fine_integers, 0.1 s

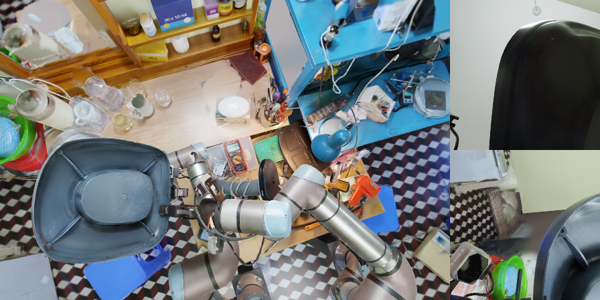R 510 395 569, 33 87 -37, 20 32 93, 7. L 557 397 586, -2 -11 99, 32 94 11, 88. Camera 516 227 1229, 14 -5 -99, -31 -95 0
51008,39516,56910,5369,24215,16592,697,55734,39731,58560,1090,-32,-3265,8760

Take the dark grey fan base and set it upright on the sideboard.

50993,39523,56908,5376,24214,16585,0,55525,39688,59062,1081,-109,-3259,4760
